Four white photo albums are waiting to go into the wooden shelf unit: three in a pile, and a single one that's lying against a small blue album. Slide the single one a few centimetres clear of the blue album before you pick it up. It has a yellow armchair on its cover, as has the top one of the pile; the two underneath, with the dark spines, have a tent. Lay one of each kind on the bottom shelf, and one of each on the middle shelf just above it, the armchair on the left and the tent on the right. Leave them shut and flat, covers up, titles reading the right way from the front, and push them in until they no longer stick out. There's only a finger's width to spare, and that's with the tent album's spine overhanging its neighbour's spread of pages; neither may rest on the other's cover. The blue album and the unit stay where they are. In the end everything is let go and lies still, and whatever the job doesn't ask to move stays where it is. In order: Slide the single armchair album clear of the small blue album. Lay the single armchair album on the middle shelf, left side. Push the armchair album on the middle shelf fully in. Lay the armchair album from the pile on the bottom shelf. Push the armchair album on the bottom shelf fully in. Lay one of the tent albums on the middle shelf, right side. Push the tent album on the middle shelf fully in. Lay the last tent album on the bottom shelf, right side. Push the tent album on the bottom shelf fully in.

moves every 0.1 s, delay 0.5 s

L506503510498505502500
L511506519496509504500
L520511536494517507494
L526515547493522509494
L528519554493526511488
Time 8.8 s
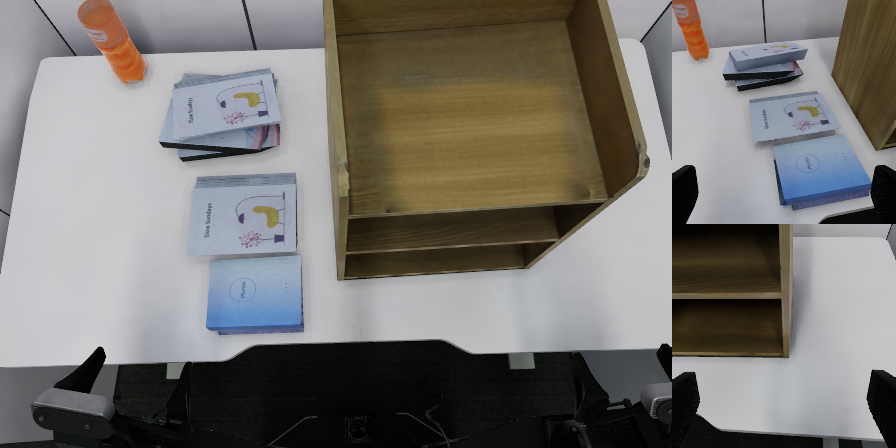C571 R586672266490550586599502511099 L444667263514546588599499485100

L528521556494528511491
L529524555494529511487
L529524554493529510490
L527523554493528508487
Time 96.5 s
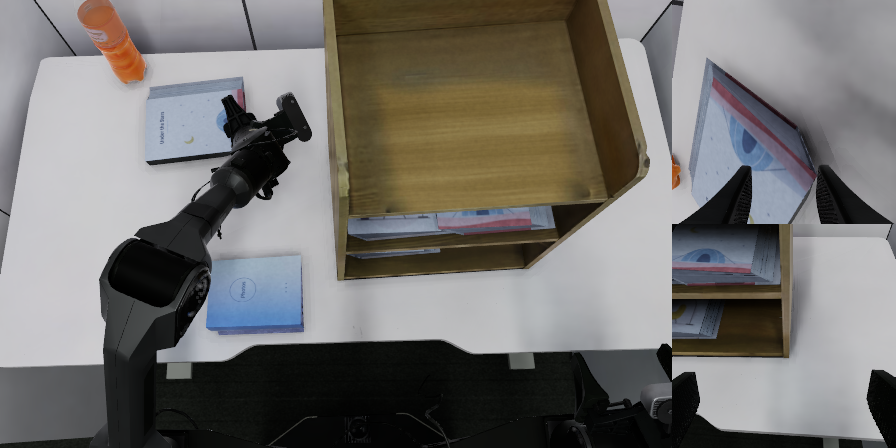C571 R586672266490550586599502511099 L459721363472579555539561432038

L496503501501500504500
L497502499
L498501499
L498501499
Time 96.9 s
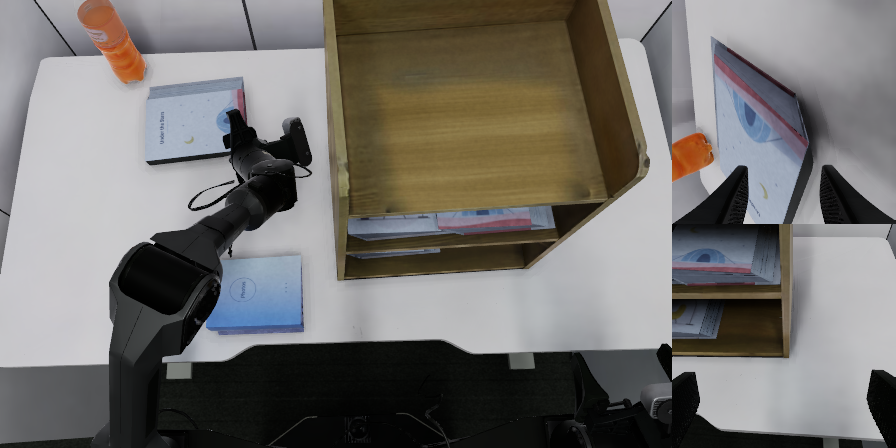C571 R586672266490550586599502511099 L456722360460568561523572435040

L498501499
L498501499
hold
hold
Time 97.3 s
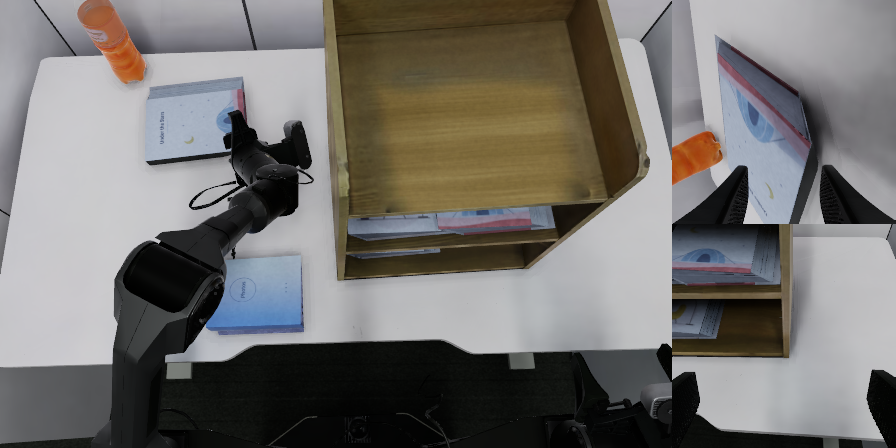C571 R586672266490550586599502511099 L455722361458566563519574436040

hold
hold
hold
hold
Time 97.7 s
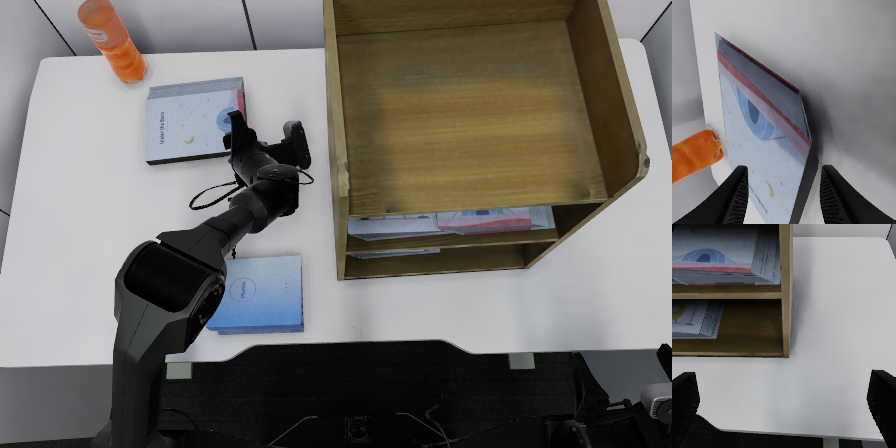C571 R586672266490550586599502511099 L455722360457565562519574436040

L500504505501499500500
L500508509501498500500
L499511515502497500500
L498511520503496500500
L495508520503497500496
L493506518502498500500
L492502515
L493501513
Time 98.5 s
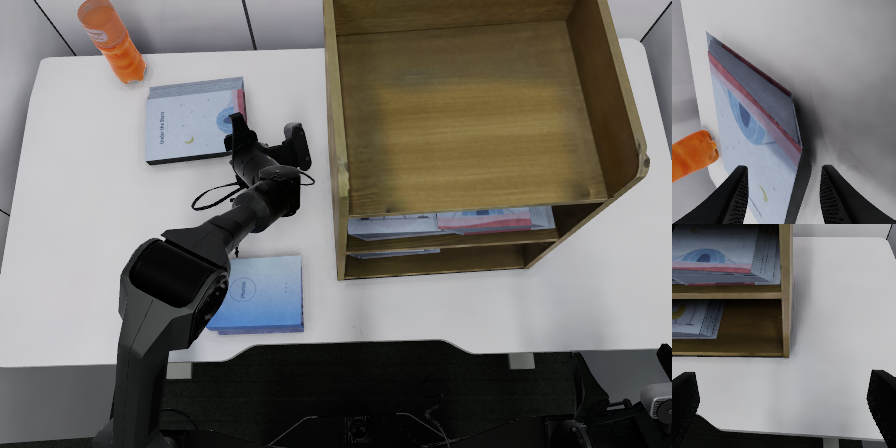C571 R586672266490550586599502511099 L454725361456565562519574435040

L495499510
L496499509
L497500506501500499480
L498501504501500499480
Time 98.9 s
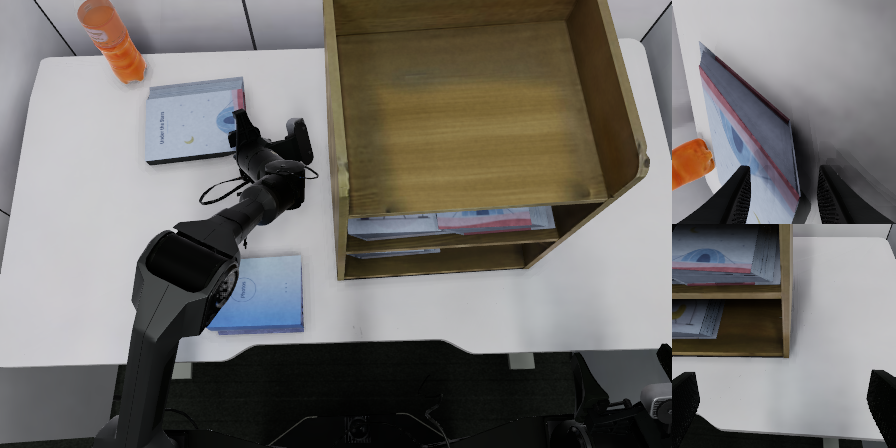C571 R586672266490550586599502511099 L454730366454564562520575437037

L499496503503499500490
L499496501505498501492
L498491500509495502490
L497486498512493504491
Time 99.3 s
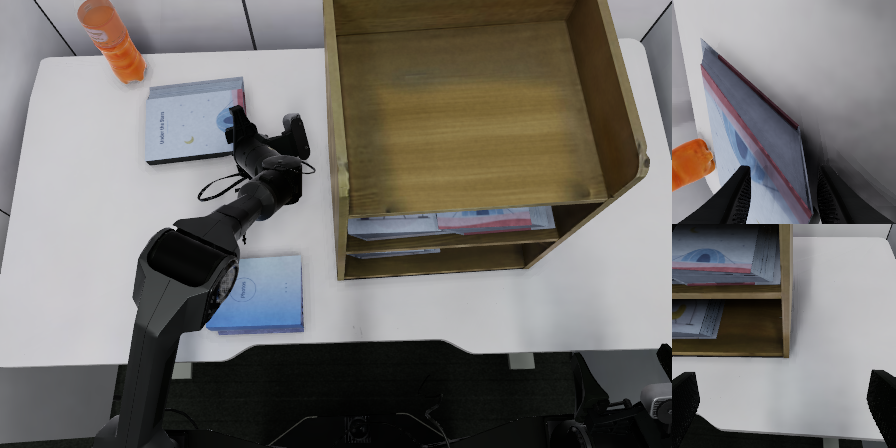C571 R586672266490550586599502511099 L453730368453563562520576438032

L496487497511493503492
L496488497509494502493
L496488500506496502481
L496488502504498501481
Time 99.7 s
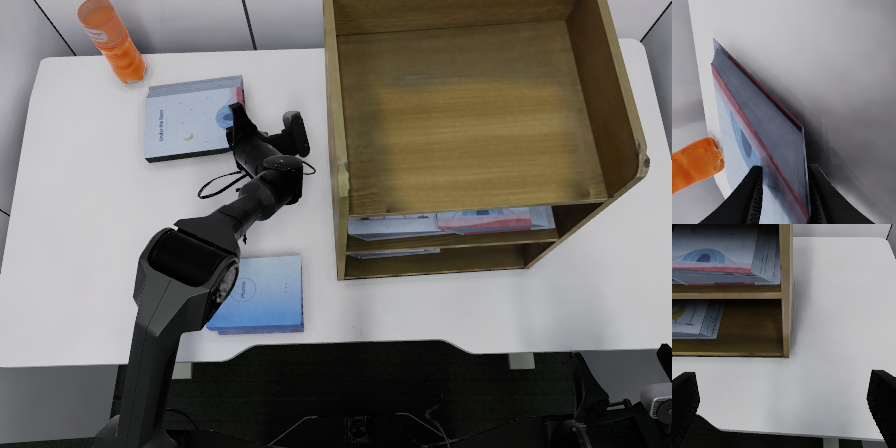C571 R586672266490550586599502511099 L453728369452560564519579441023

L497486502504499502482
L498483502504499503490
L499478500506499504490
L501472498507499505490
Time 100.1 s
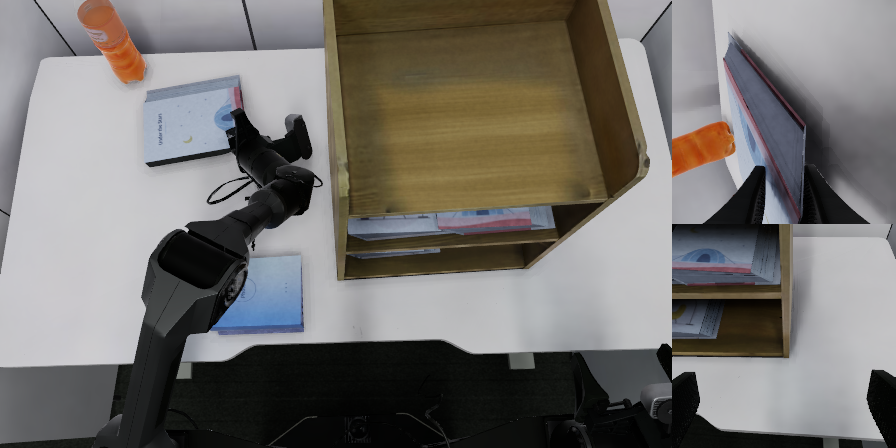C571 R586672266490550586599502511099 L452727368447552566520584450020

L502465497508499505490
L503459498509499505490
L504439488507509501490
L504423478505518497490
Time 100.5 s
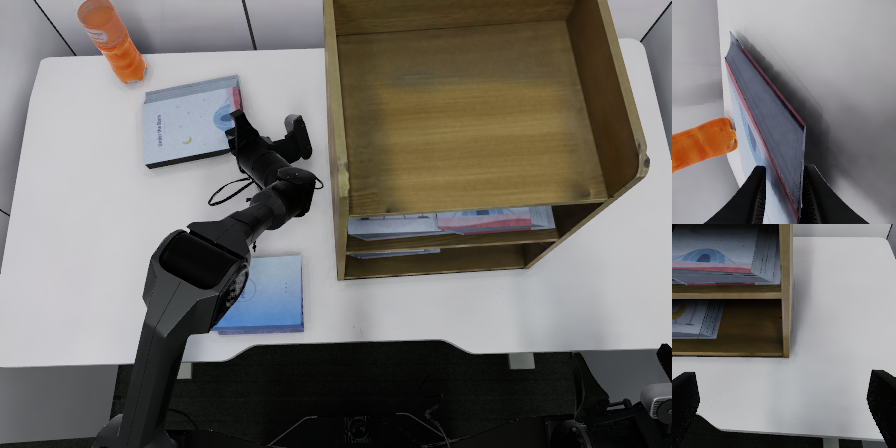C571 R586672266490550586599502511099 L452727367446551567519585451020

L503420463502524496490
L503425455500526496490
L500438444499525498490
L499448438498523501490
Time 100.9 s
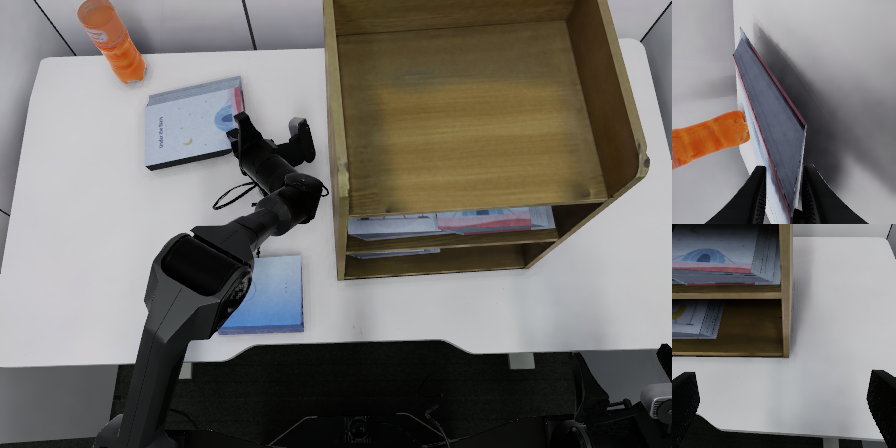C571 R586672266490550586599502511099 L454722364444547569516587453019

L500454434500521502490
L501457432502521503490
L502459429503522503490
L501461427504523503490
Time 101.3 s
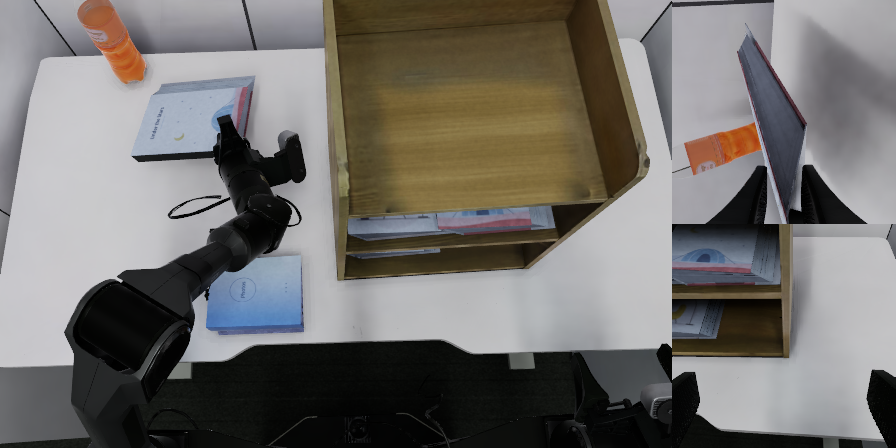C571 R586672266490550586599502511099 L455700350466551579510586449018

L502462426505526503490
L502463425506528503490
L503467432505529502490
L502470439504528500490
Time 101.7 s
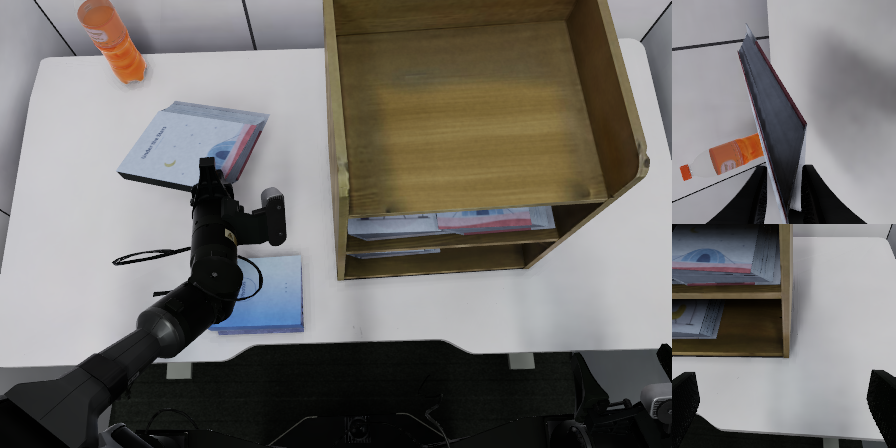C571 R586672266490550586599502511099 L456687327486553584497584446018

L500474444502527498490
L500475446500527496490
L501478450499526495490
L502479454499524495490
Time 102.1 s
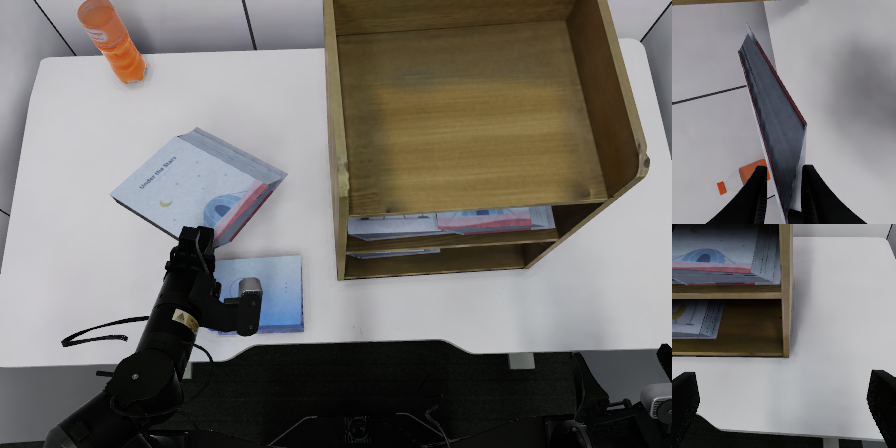C571 R586672266490550586599502511099 L458676301510549587481586453018

L503479464501520496490
L505479473503517496490
L505479485505510495490
L505479494506506494490
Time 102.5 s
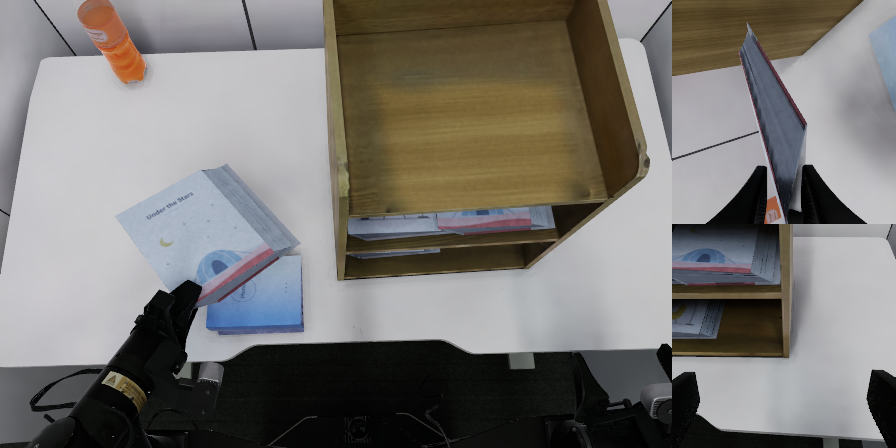C571 R586672266490550586599502511099 L457670282535550580471586459018

L505479499506504494490
L505478501506503494490
L505478501506502494490
L504478502506501493490
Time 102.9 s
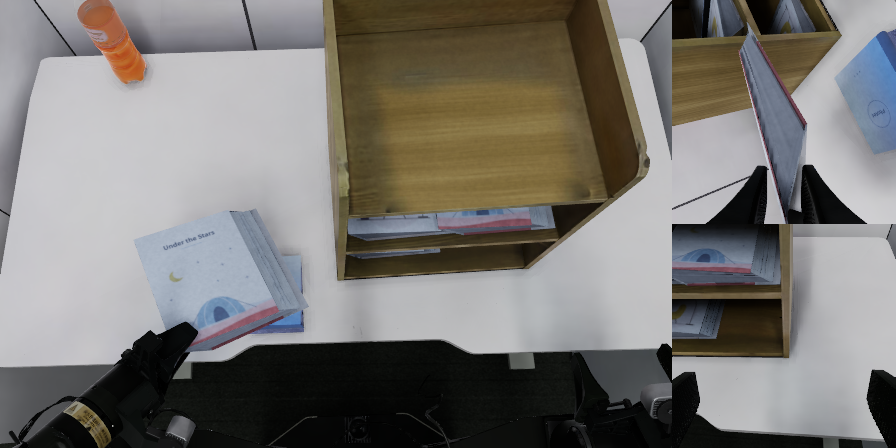C571 R586672266490550586599502511099 L457670270549554568463584460018

L504481502506502494490
L504487501504502496490
L502493500
L501497500
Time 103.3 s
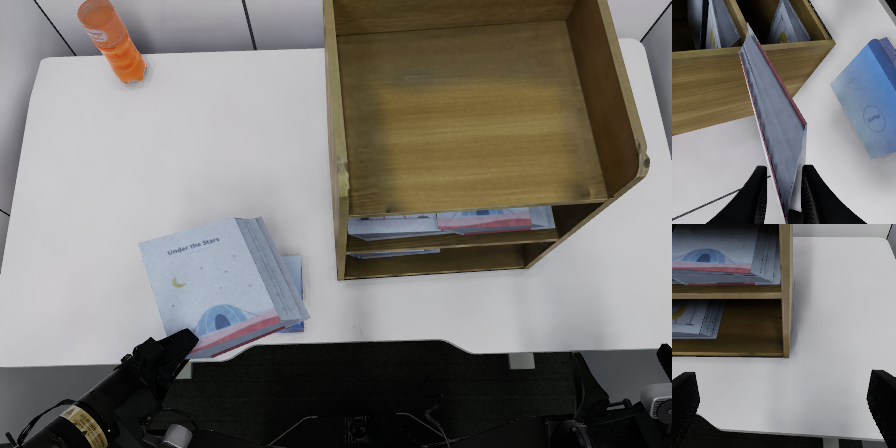C571 R586672266490550586599502511099 L457670268551555567462584461018

hold
hold
hold
L500500494501503500490
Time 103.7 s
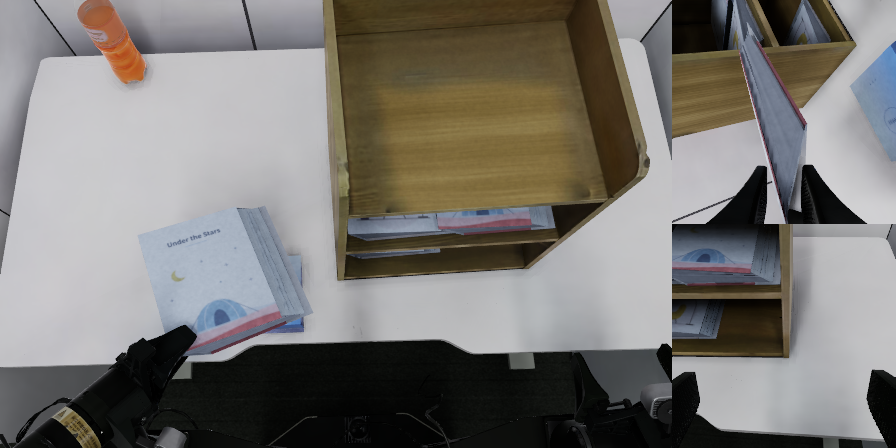C571 R586672266490550586599502511099 L458665269554549568465587466018

L501499489502506500490
L502498478503513500490
L504498470504518500490
L508499458504525500490
L513501449504530502490
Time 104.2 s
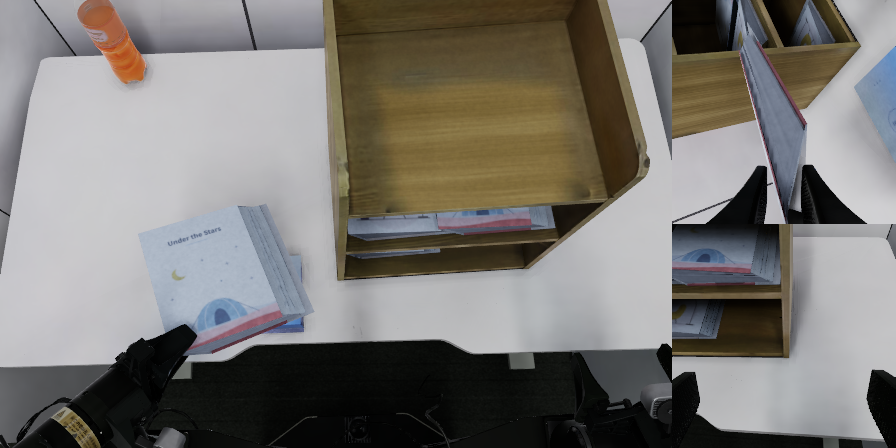C571 R586672266490550586599502511099 L458665269555548569465588466018

L533509458507531496490
L551515470510529489490
L562525487507522488490
L565528499505516489490
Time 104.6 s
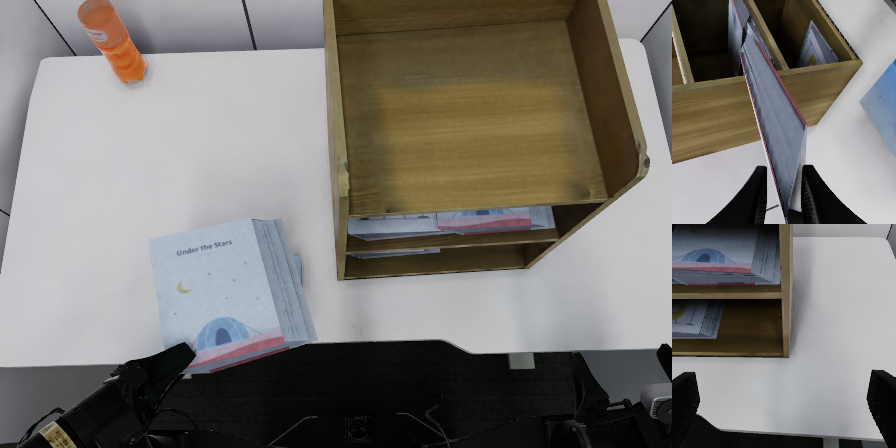C571 R586672266490550586599502511099 L459663262564544563463590476018

L560527501501512493490
L554526498500510495490
L550525495498508496490
L549526495496507497490
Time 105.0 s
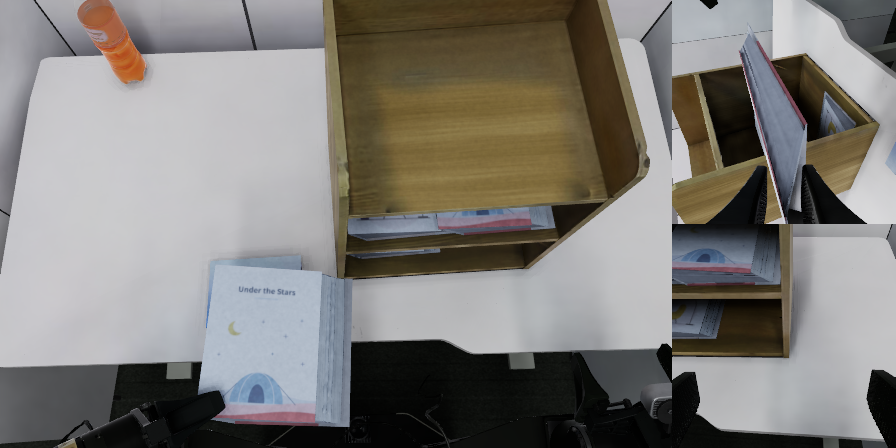C571 R586672266490550586599502511099 L471667250584536542462592497018

L548530498495506500490
L547533498494507501490
L547541503492509502490
L547546512491507503490
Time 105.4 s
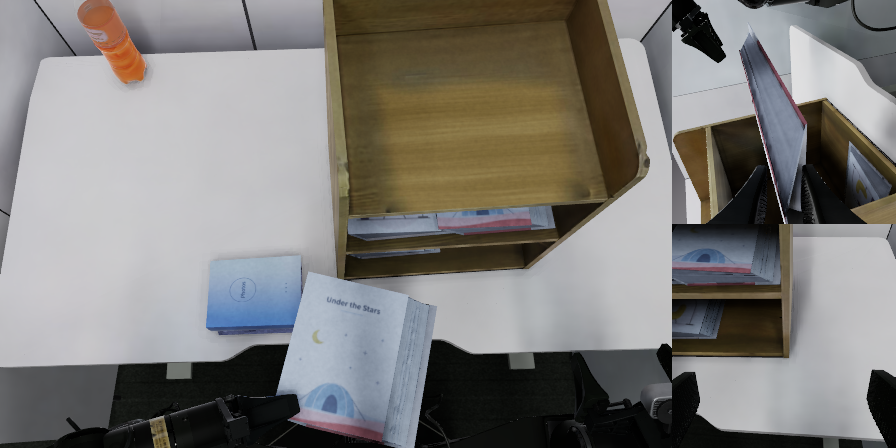C571 R586672266490550586599502511099 L491677250591530528468594506018

L550536535495494501490
L552524552501482499490
L547511565505475500490
L540505571505473501490
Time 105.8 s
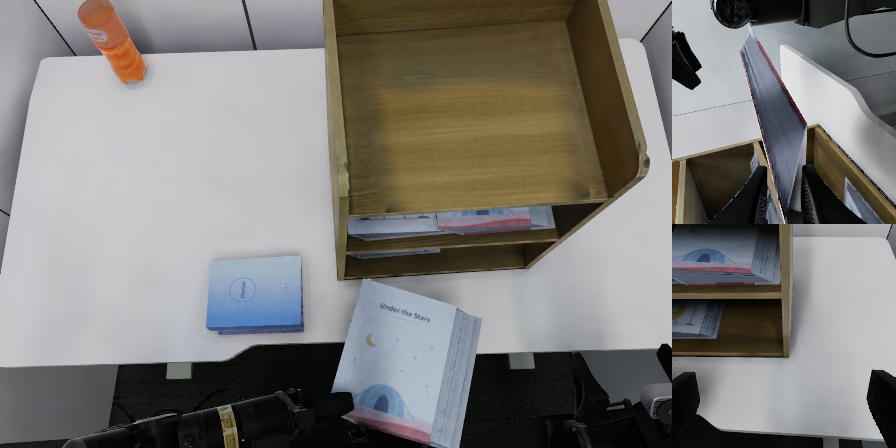C571 R586672266490550586599502511099 L506689251592534521464593504018

L528504562505479503490
L519507552505484506490
L510508538505490508490
L505507528504493508490
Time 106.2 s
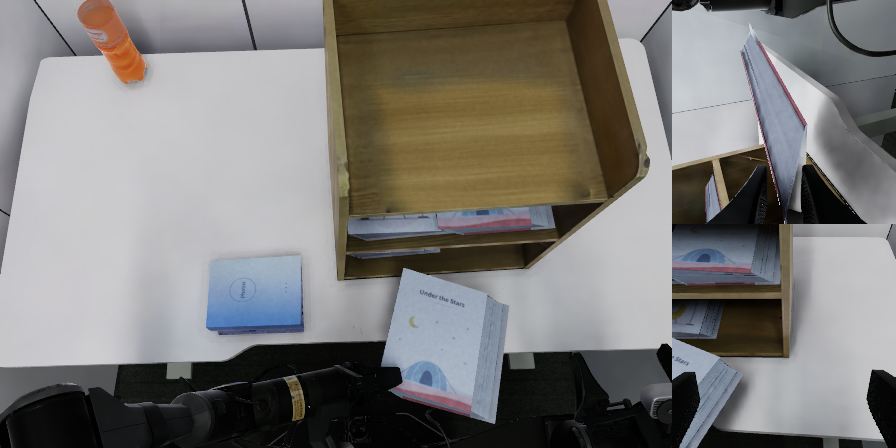C571 R586672266490550586599502511099 L523702263588539526460592497018

L501506515502496506490
L499505506500498504490
L498504501
L498503500
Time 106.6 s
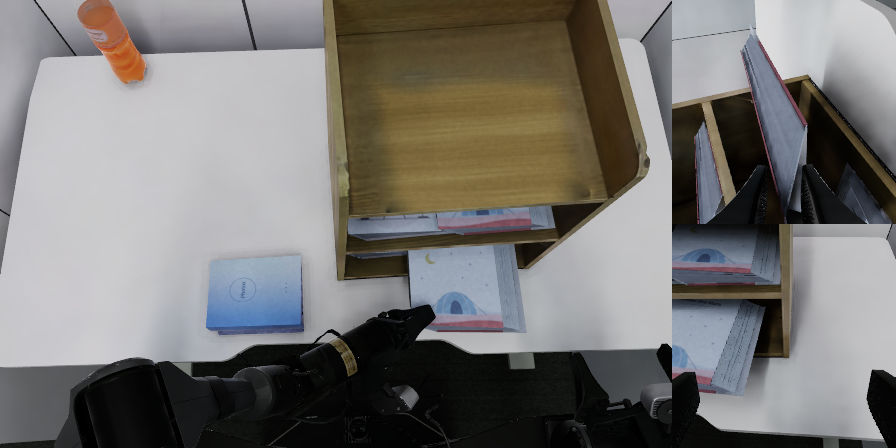C571 R586672266490550586599502511099 L534703284579538548460591495018

L498503500
L498502500
hold
hold
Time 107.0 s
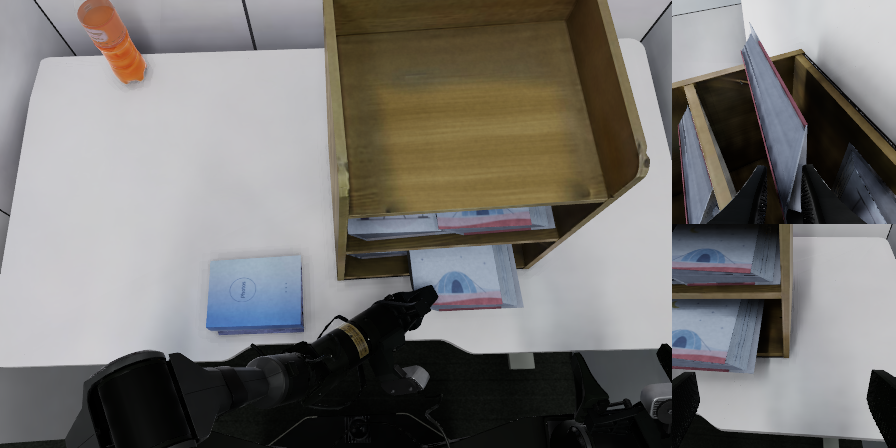C571 R586672266490550586599502511099 L534704290575540553455589496018

hold
hold
hold
hold
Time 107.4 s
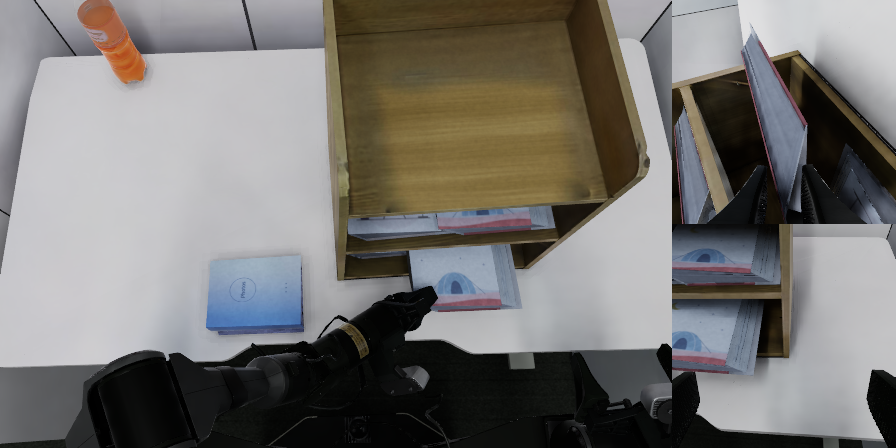C571 R586672266490550586599502511099 L534704290574541552454589495018

L505500505497501503490
L511500510493501506490
L519501517488501509490
L524502520486502512490
L515519512487502512490
L503537502489501512490
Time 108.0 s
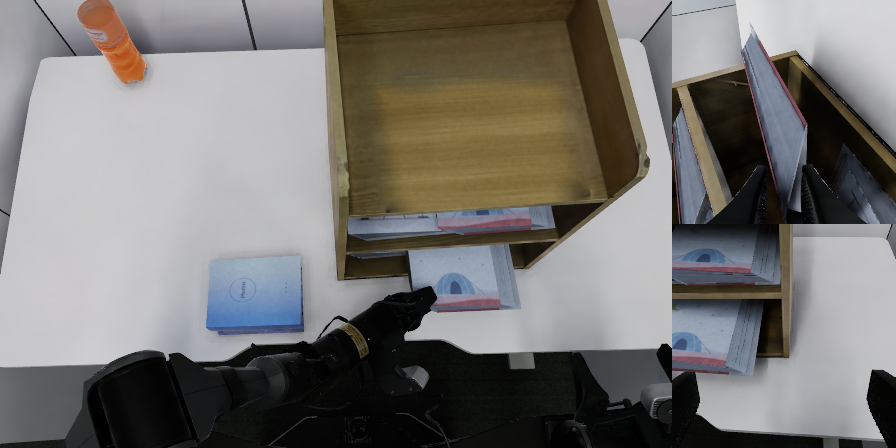C571 R586672266490550586599502511099 L534705290574542552453588495018

L496545497492500509514
L495543496494500506500
L494545495494500506496
L495540497495500504490
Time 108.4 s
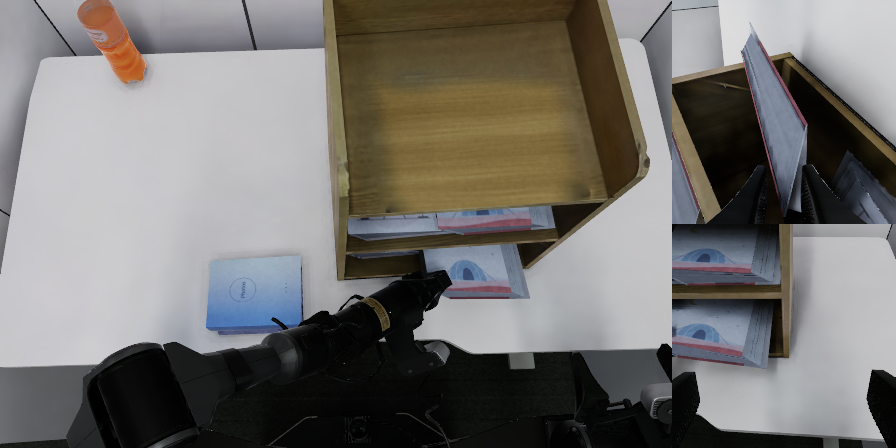C571 R586672266490550586599502511099 L540704296570554546446583484018

L495537498497499503500
L495536498497499502500
L496532499497499501500
L496528498497499501500
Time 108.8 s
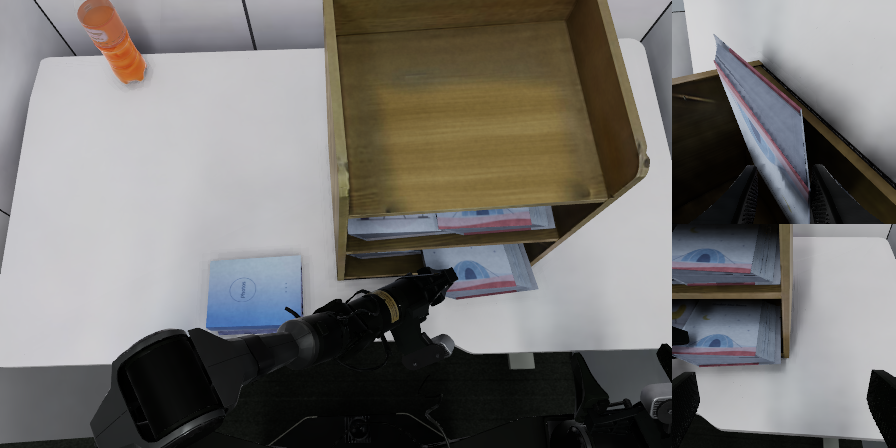C571 R586672266490550586599502511099 L541714297566562542440578480027

L496524497497499502500
L495523496497500503500
L491525494495500505500
L489527492494500507500
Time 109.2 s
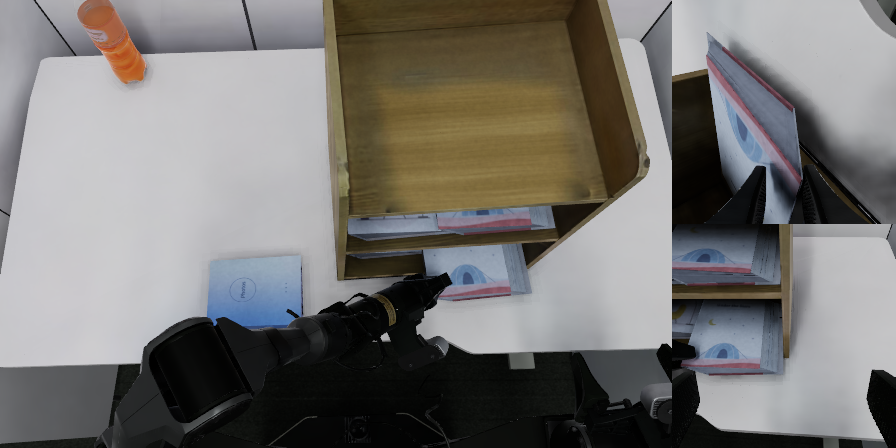C571 R586672266490550586599502511099 L540723297565563542439577480019

L489526491493499507523
L489526491494499507523
L488524482495499505511
L487522473496499503500
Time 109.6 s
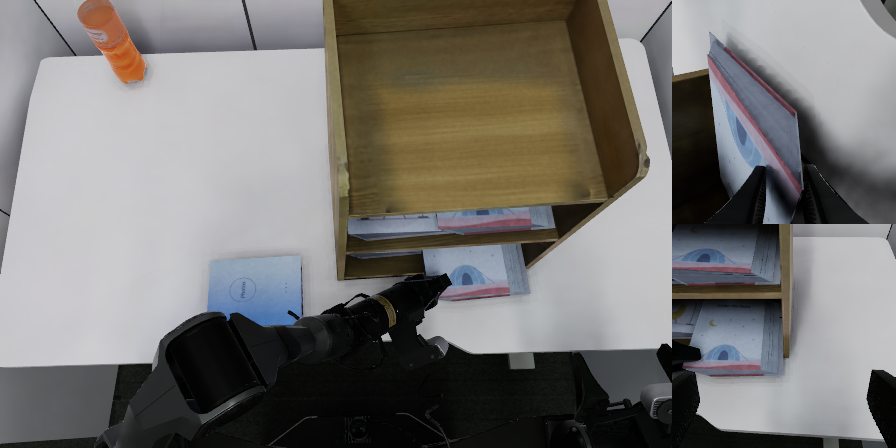C571 R586672266490550586599502511099 L541725298567560543441579481019

L488521464497500502500
L489518460498500501500
L489518466498500502500
L488517473498500503500
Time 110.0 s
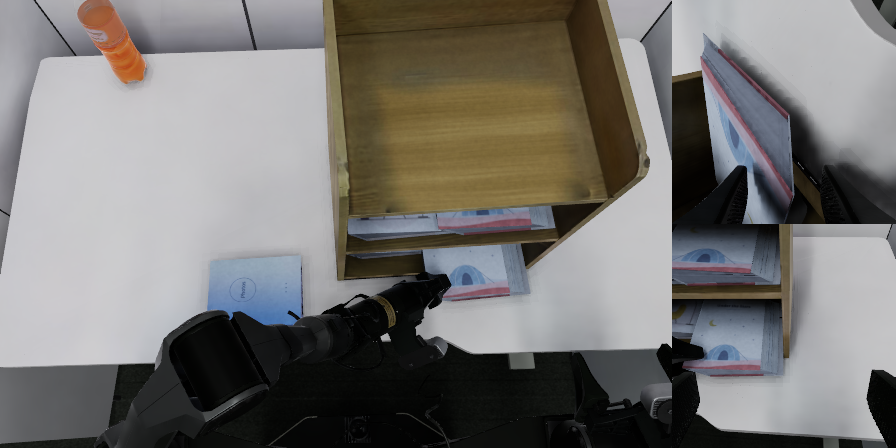C571 R586672266490550586599502511099 L541727298567561543441578480041

L497514484499499502500
L505512490499499501500
L516511494499499500500
L526510497500500499500
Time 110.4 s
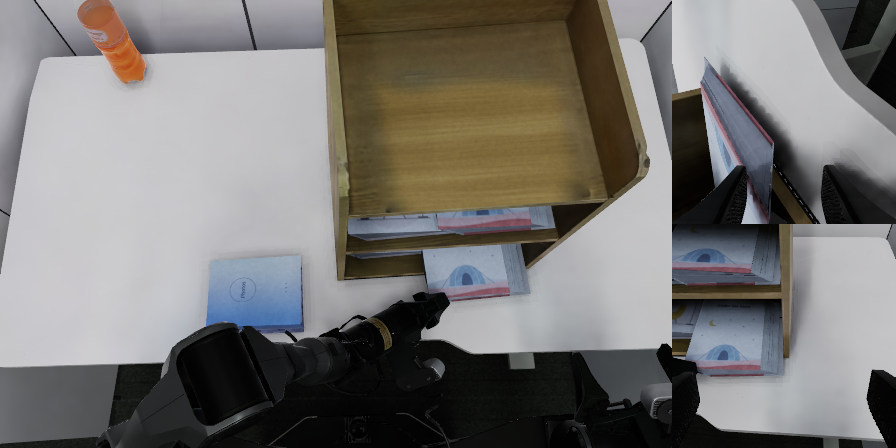C571 R586672266490550586599502511099 L540728290569558544444581481042

L533504499502500496500
L536499501503499494500
L531494502504499494500
L525492502504499494500
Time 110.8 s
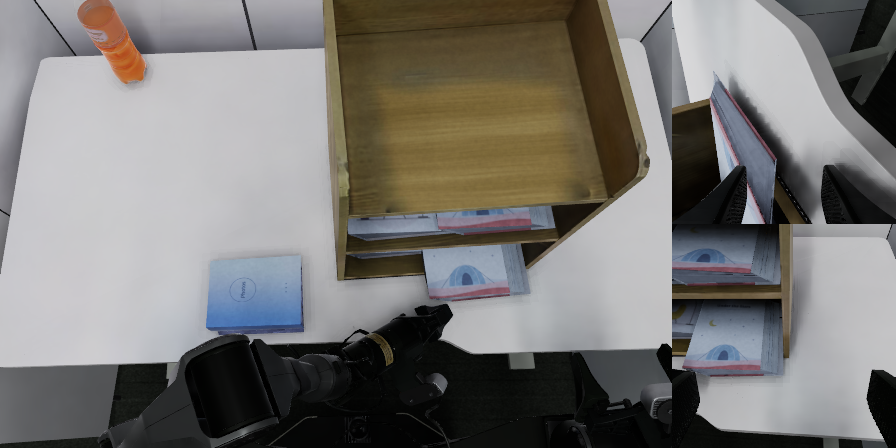C571 R586672266490550586599502511099 L543727286570555546447583482042

L512501499
L503510496
L498517493497501504500
L497518493497501504500
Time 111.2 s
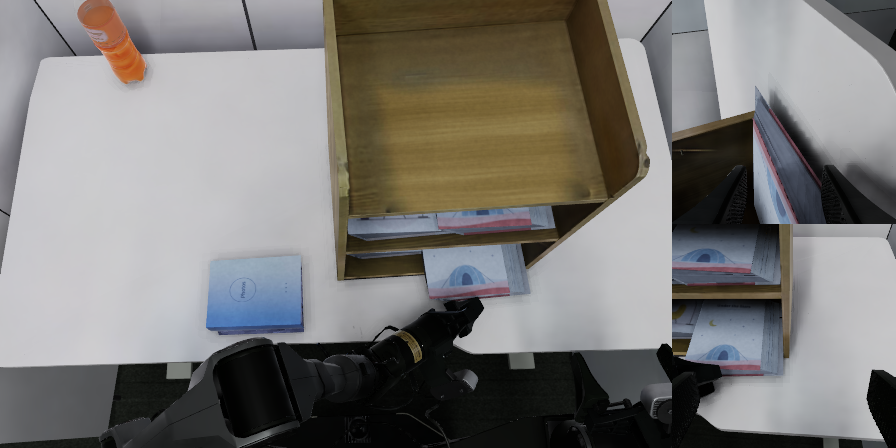C571 R586672266490550586599502511099 L555723289574545550455589487042

L497518493497501504500
L497515493497501504500
L497511495497500503500
L497508497498500502500
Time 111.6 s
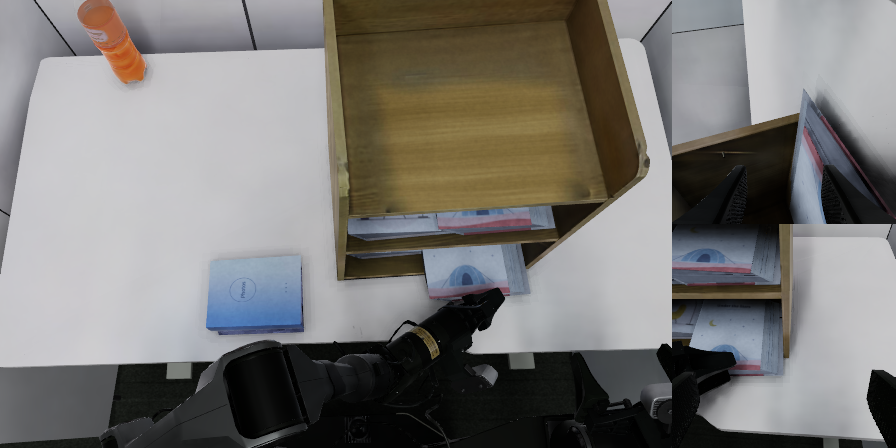C571 R586672266490550586599502511099 L561718291577536553462592492042

L497505498
L498504499
L499502500
hold
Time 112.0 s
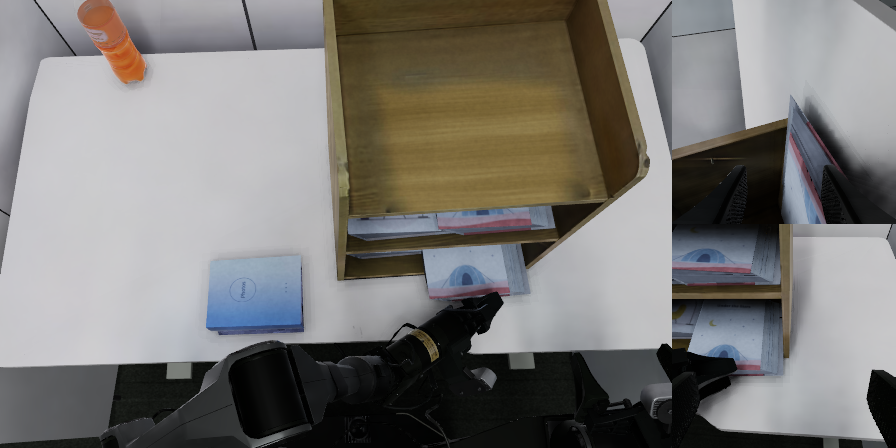C571 R586672266490550586599502511099 L561720290576538552460591491042

hold
hold
L500501506
L500501511
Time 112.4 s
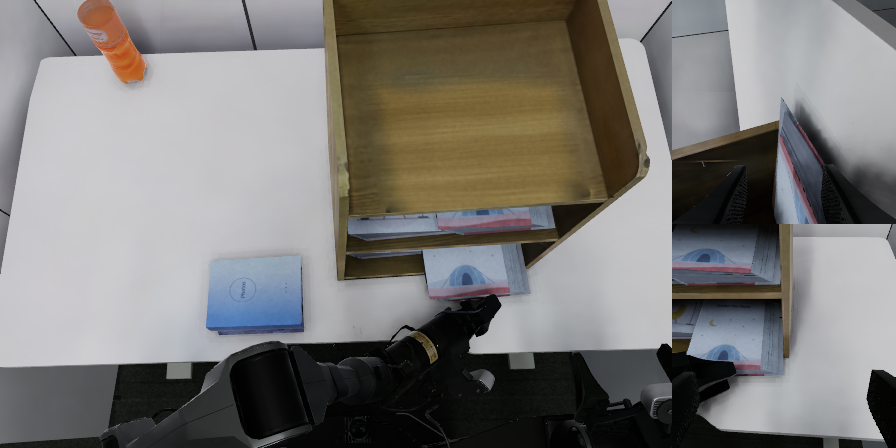C571 R586672266490550586599502511099 L560722290576540551459591490042

L499501523
L499498534
L499496540
L500495540
L500495537
L500495533
L500495526
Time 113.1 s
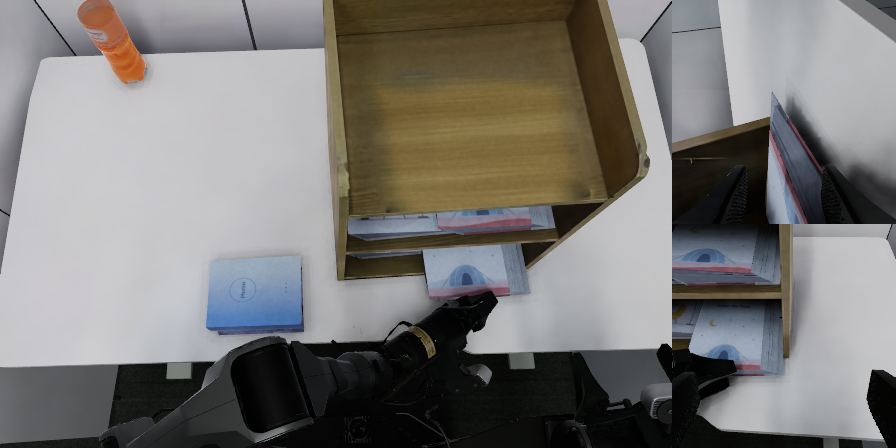C571 R586672266490550586599502511099 L559724293575542551458590488042

L500495521
L501495514
L501495510
L501495508
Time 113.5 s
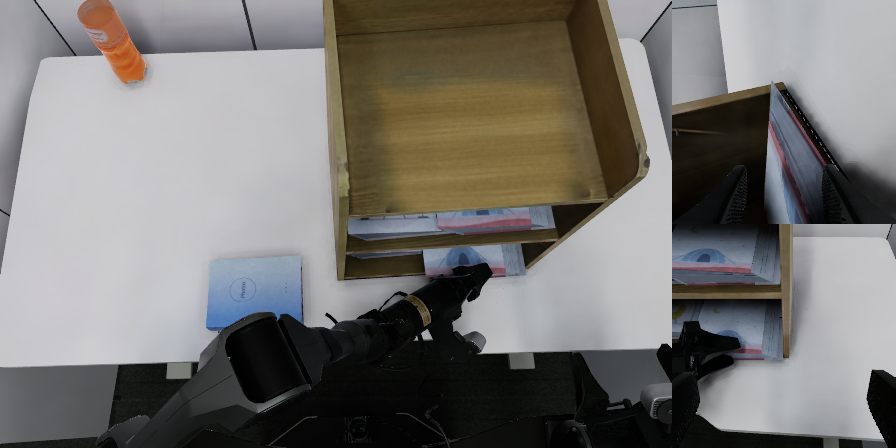C571 R586672266490550586599502511099 L558724304575542551458590488042

L501495507
L500495507
L500495506
L500496504
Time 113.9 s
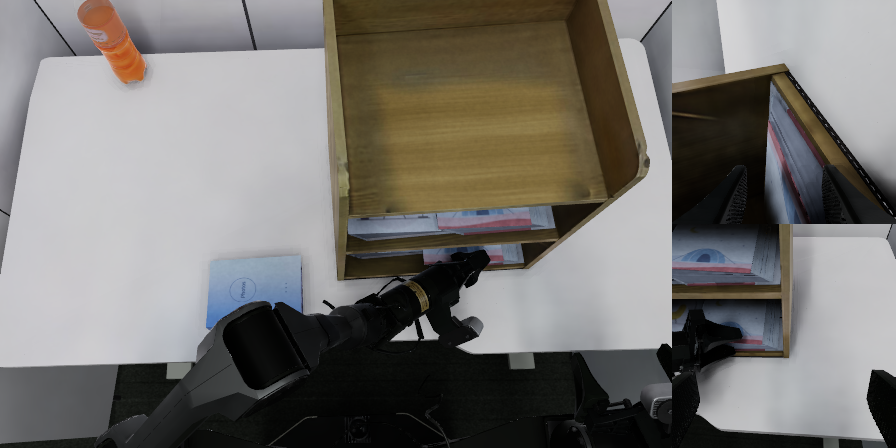C571 R586672266490550586599502511099 L558724308576542550458590488042

L501497502
L501498501
L501498500
hold
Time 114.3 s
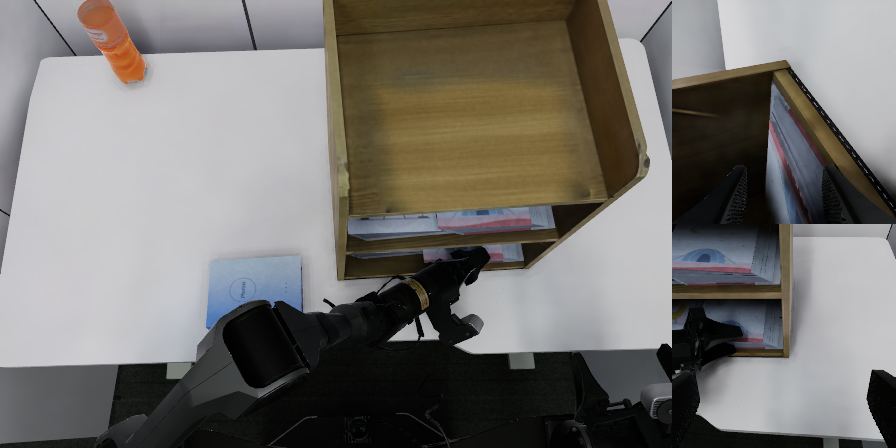C571 R586672266490550586599502511099 L558724309576542550458590488042

hold
L498496486503501502500
L496494473505502504500
L481484458505502505509
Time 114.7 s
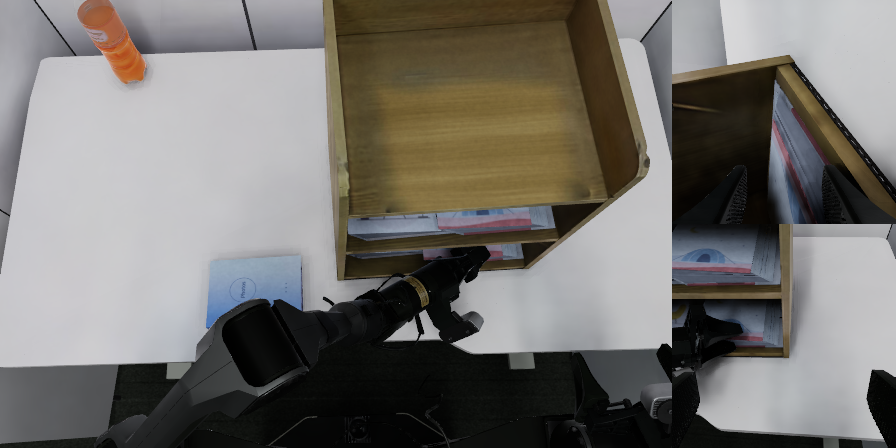C571 R586672266490550586599502511099 L558723310576541551459590488042

L470475448505503506509
L452471456502501503513
L439472468500499501509
L431476478498497499513
L429478484496496498510
L429477487496496498507
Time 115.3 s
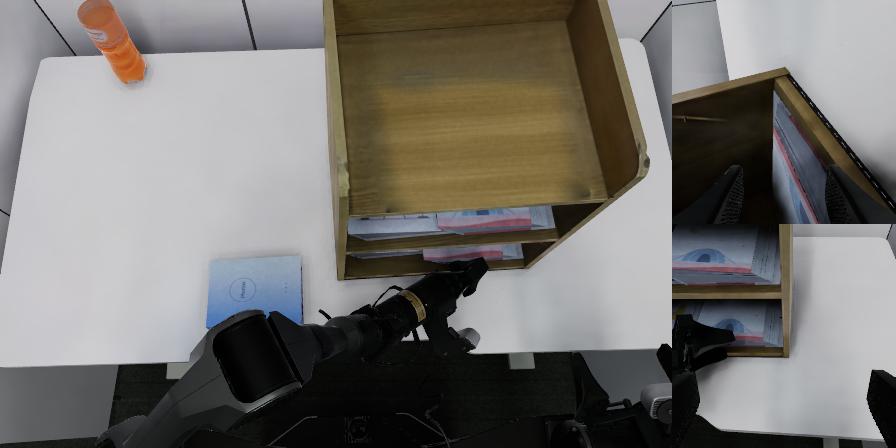C571 R586672266490550586599502511099 L554720302575543551454589493048

L430476486497496497500
L439480485498497498500
L446487485498498499500
L460494487497499500500
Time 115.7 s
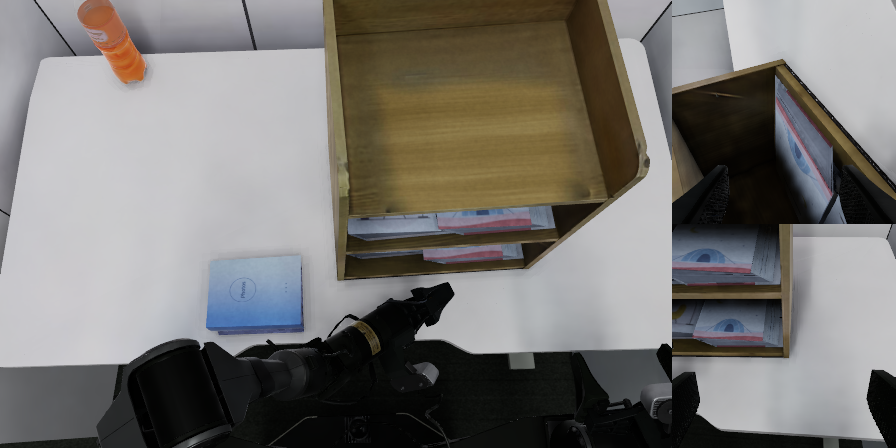C571 R586672266490550586599502511099 L535710291573544552453588492065

L469498488497499500500
L482502491
L490504494
L495505495
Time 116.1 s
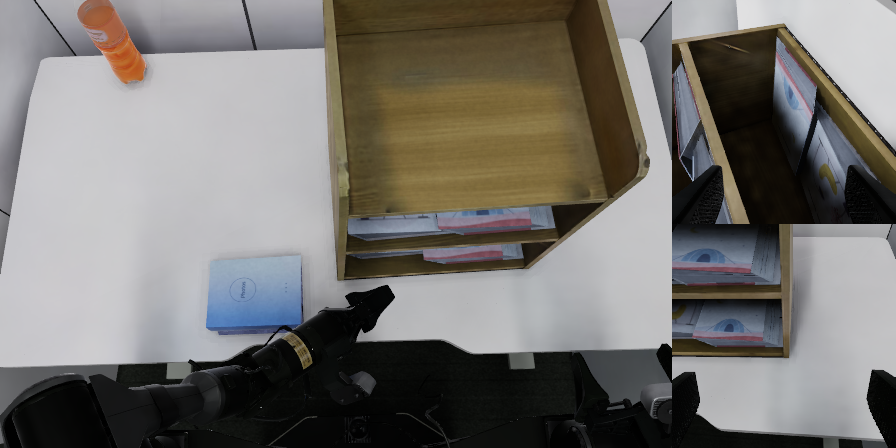C571 R586672266490550586599502511099 L513700287572541555458590488069

L497505496
L497505495
L497506495
L497505496
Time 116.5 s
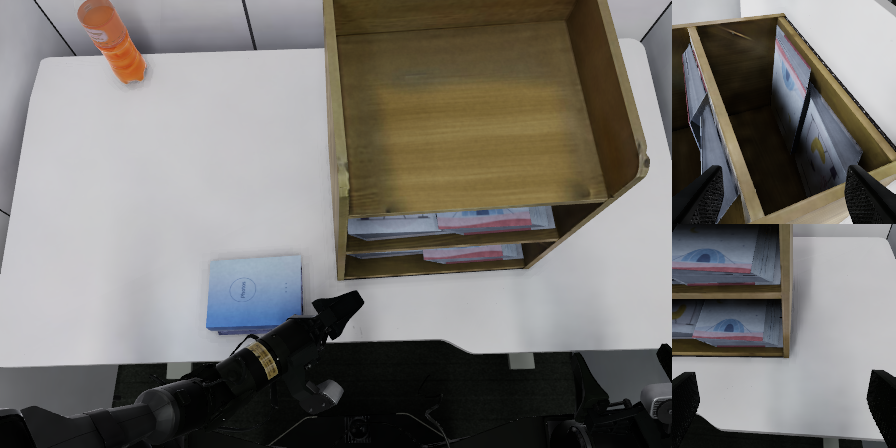C571 R586672266490550586599502511099 L505698284572541556459590487069

L499503498
hold
hold
hold
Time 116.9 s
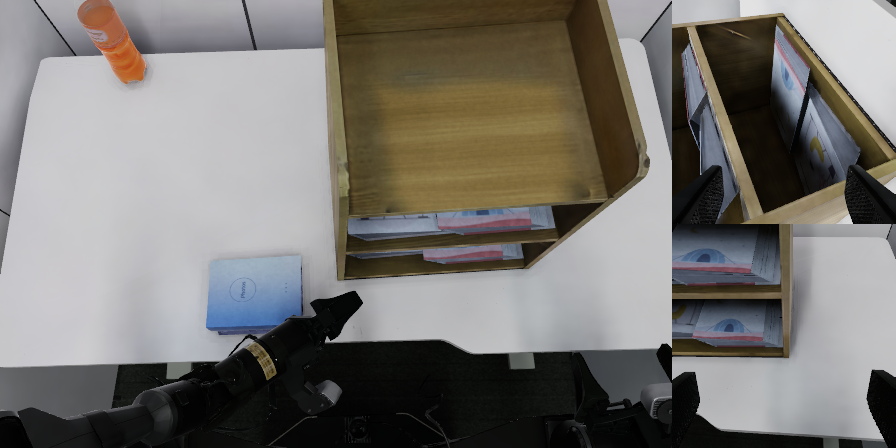C571 R586672266490550586599502511099 L504698284572541556459590486069

hold
hold
hold
hold
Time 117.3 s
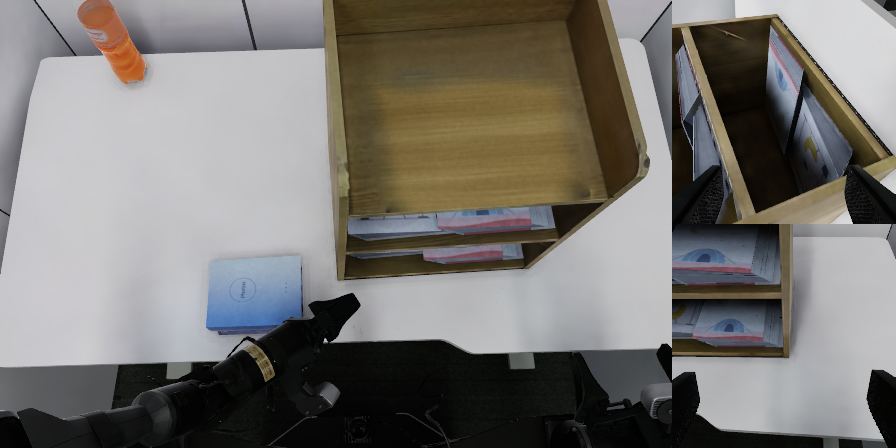C571 R586672266490550586599502511099 L503699283572542555458590485069

hold
hold
hold
hold
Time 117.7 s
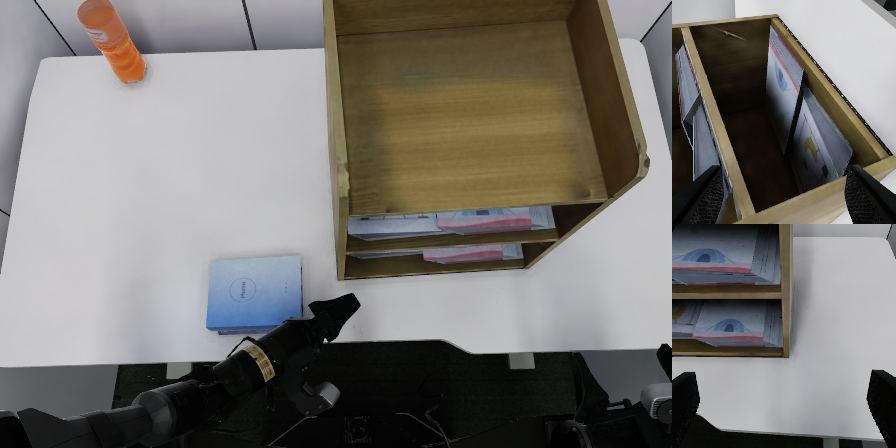C571 R586672266490550586599502511099 L503699283572542555458590485069

hold
hold
hold
hold
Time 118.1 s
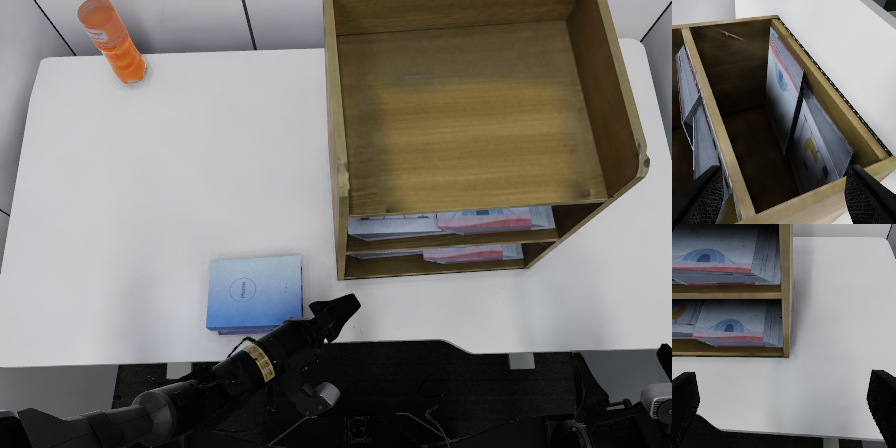C571 R586672266490550586599502511099 L503699283572542555458590485069

done
